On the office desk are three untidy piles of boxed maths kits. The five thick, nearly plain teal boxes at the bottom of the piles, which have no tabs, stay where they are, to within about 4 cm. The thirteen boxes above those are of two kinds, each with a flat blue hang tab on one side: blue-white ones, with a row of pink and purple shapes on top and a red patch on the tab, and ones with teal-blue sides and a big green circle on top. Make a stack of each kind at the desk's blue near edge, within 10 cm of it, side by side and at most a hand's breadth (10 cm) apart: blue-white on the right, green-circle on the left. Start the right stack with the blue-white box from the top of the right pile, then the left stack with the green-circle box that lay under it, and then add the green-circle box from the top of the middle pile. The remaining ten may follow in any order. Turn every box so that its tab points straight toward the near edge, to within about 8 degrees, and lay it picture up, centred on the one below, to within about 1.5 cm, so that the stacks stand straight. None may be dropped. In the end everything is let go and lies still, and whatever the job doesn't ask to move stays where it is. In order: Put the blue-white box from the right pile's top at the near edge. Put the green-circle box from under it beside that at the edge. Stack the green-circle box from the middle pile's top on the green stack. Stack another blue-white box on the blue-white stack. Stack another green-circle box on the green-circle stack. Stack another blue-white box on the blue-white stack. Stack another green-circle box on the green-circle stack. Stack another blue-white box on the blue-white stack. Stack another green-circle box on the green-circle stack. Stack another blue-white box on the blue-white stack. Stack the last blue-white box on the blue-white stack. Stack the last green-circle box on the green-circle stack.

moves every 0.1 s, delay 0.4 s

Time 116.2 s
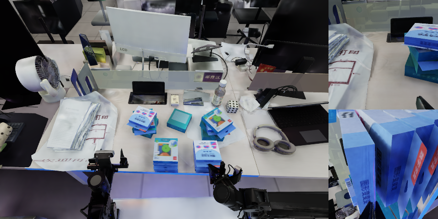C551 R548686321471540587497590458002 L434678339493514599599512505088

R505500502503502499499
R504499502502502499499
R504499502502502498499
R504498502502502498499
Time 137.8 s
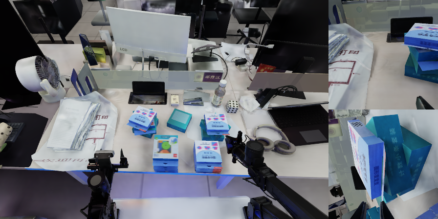C551 R574684355475539589498591459014 L434678339493514599599512505088

R495512516501499501500
R496509517
R495506519
R496503521
R497499520
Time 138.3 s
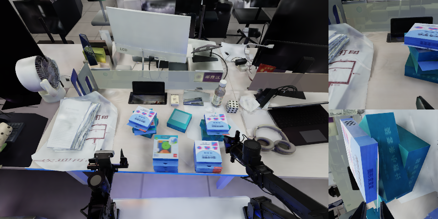C551 R573688358474540588498591458014 L434678339493514599599512505088

R498498517
R499497511501501501485
R500497505501501501485
R500497502
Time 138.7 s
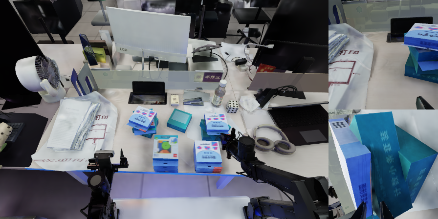C551 R571692364473540588498591458014 L434678339493514599599512505088

R500497502
R500487501
R500476500501501499500
R501462500505501499499
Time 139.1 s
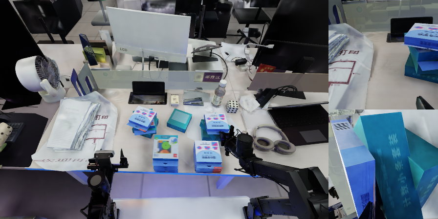C551 R570692368473539588498591459002 L434678339493514599599512505088

R502456499508501499499
R501452492511502499499
R501450484512503498499
R502470488507503498499
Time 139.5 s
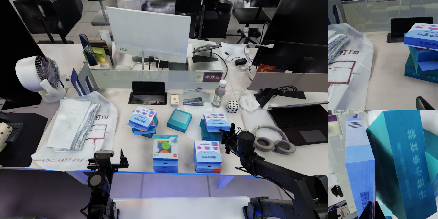C551 R570685368472537589497592461002 L434678339493514599599512505088

R503489497502502499499
R502501500
hold
R501498501
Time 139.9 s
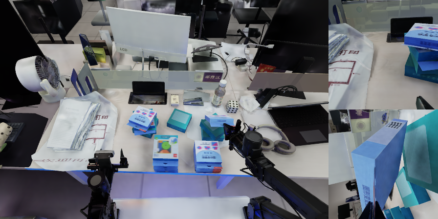C551 R569667364474523594497597475002 L434678339493514599599512505088

R501497501
R501498501
R501498501
hold
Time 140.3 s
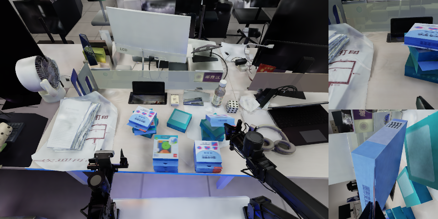C551 R570667363474524594497597475002 L434678339493514599599512505088

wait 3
R493497488
R484494476
R480495469498500500499
R482500468495502500499
R484501468495502500499
R484498469496502501499
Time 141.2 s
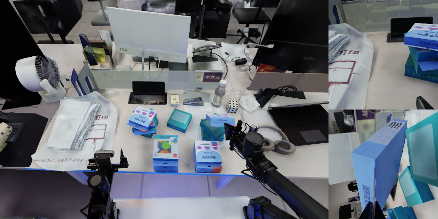C551 R569665362475523594498597476002 L434678339493514599599512505088

R483497469497502501499
R484498469497503500499
R493501482497503500499
R496508482496504500499
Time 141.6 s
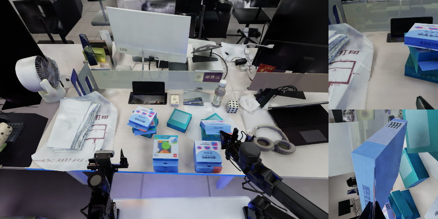C551 R560661348474524593498597475002 L434678339493514599599512505088

R492514474496503500499
R491517471496502500499
R498525478495503500499
R503533483493503499499
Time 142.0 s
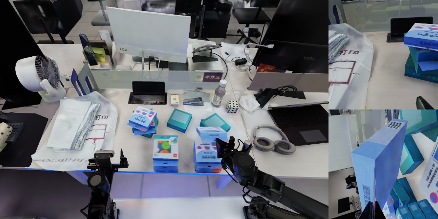C551 R553660338474526593497596472002 L434678339493514599599512505088

R504535485493503499499
R504523491496502499499
R505520494497502499499
R504520495497502499499
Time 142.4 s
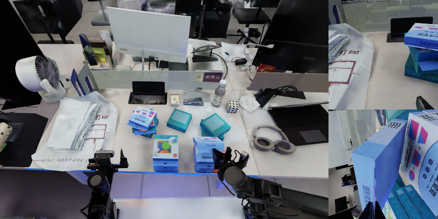C551 R550666328473530591496594467002 L434678339493514599599512505088

R504521494496502498499
R504518495497501498499
R505514497498501498499
R504513498
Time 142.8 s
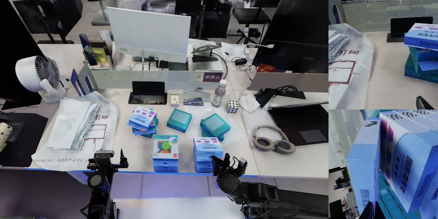C551 R550674325474536590495592462002 L434678339493514599599512505088

R503512498
R503512498
R503511499
R503511499
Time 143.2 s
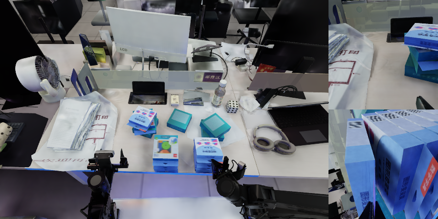C551 R550679323474539589496591459002 L434678339493514599599512505088

R503509499
R504506500
R504504500
R504504500
